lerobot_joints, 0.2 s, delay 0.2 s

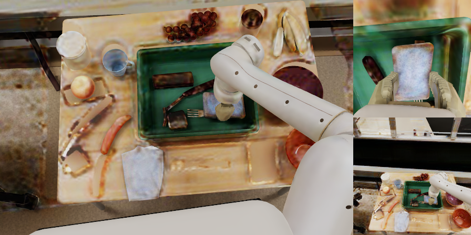R joints -25 56 56 75 -43 70 -47, 545 -203 43, 0 0 -100, -99 17 0, 64. Camera 134 -12 1250, 31 -4 -95, -13 -99 0
{"j1.pos": -24.5, "j2.pos": 56.2, "j3.pos": 55.8, "j4.pos": 75.4, "j5.pos": -42.8, "j6.pos": 70.1, "j7.pos": -46.6, "grip.pos": 41}

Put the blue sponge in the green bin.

{"j1.pos": -24.3, "j2.pos": 57.2, "j3.pos": 55.4, "j4.pos": 75.4, "j5.pos": -43.6, "j6.pos": 69.4, "j7.pos": -46.4, "grip.pos": 15}
